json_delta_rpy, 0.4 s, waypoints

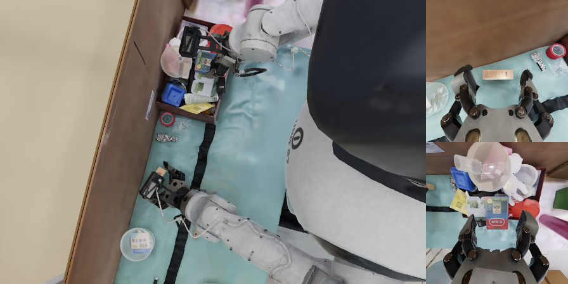R 327 -239 198, 46 -1 -89, 4 -100 3, 91. L 411 103 57, 80 -24 -55, -29 -96 0, 94. Camera 233 123 1148, 4 -15 -99, -97 -24 0

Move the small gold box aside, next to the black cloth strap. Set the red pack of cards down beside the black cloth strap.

{"right": {"position": {"x": 3.7, "y": 0.0, "z": -25.6}, "rotation": {"roll": -1.1, "pitch": 0.9, "yaw": -0.2}, "grip": 0.75}, "left": {"position": {"x": -1.1, "y": -0.2, "z": -27.5}, "rotation": {"roll": 0.2, "pitch": 0.2, "yaw": -0.1}}}
